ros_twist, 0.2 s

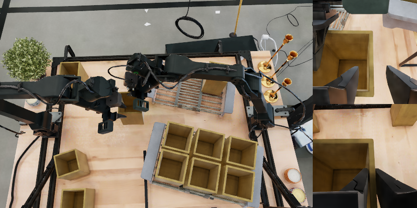R 73 87 234, 0 62 -78, 100 -2 -1, 6. L -7 109 258, -2 -64 -77, -100 2 1, 29. Camera -288 1 1034, 36 -1 -93, -4 -100 0

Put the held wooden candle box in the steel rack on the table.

right_twist: {linear: {x: 0.015, y: -0.019, z: -0.014}, angular: {x: 0.00, y: 0.00, z: 0.00}}
right_gripper: {position: 0.000}
left_twist: {linear: {x: 0.036, y: 0.199, z: 0.066}, angular: {x: 0.00, y: -0.01, z: 0.24}}
left_gripper: {position: 0.030}
